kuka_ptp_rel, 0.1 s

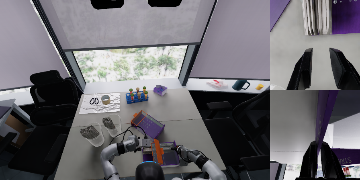R joints -82 -103 86 -26 -55 -33 29, 256 -237 78, 46 2 -89, -2 100 1, 5. L joints -89 44 -66 -13 -31 70 -54, 272 24 89, 5 -27 -96, -100 5 -7, 24. Camera -48 46 1020, 69 -1 -72, -4 -100 -3

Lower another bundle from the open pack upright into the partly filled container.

R: GRIP(0.0)
L: PTP_REL {A1 0.88, A2 -0.64, A3 0.71, A4 0.50, A5 -0.38, A6 0.19, A7 0.59}
L: GRIP(24.9)
